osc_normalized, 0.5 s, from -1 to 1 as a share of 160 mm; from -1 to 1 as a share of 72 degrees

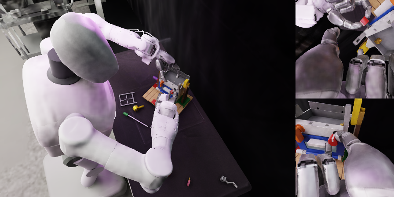R 503 -12 166, 71 70 9, 41 -51 75, 17, tips -47 -81 193, -45 -107 194, -27 -77 96, -7 -80 91, 11 -88 81. L 501 28 248, -12 -63 -77, 97 10 -23, 66, tips -57 57 196, -57 136 197, -27 77 97, -6 80 92, 12 87 83. Camera 120 -559 1063, 22 52 -83, 92 -40 -1

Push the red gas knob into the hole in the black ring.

[0.013, 0.008, 0.004, 0.000, 0.000, 0.000, 1.00, 0.000, 0.000, 0.000, 0.000, 0.000, 0.000, 0.000, 0.000, 0.000, 0.000, 0.000, 0.000, 0.000, 0.000, 0.000, 0.000, 0.000, 0.000, 0.000, 0.000, 0.000, -0.44, 0.000, 0.000, 0.000, 0.000, 0.000, 0.000, 0.000, 0.000, 0.000, 0.000, 0.000, 0.000, 0.000, 0.000, 0.000]
